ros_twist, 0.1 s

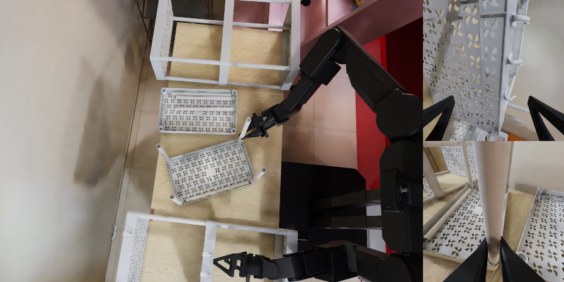R 405 -232 96, 79 54 -28, 56 -83 0, 15. L 441 232 191, 92 0 -38, 38 1 92, 99. Camera 494 122 1285, 3 -26 -97, -99 -11 0

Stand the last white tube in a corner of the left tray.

right_twist: {linear: {x: 0.004, y: -0.001, z: -0.013}, angular: {x: 0.00, y: 0.00, z: 0.00}}
right_gripper: {position: 0.000}
left_twist: {linear: {x: 0.000, y: 0.000, z: 0.000}, angular: {x: 0.00, y: 0.00, z: 0.00}}
left_gripper: {position: 0.100}
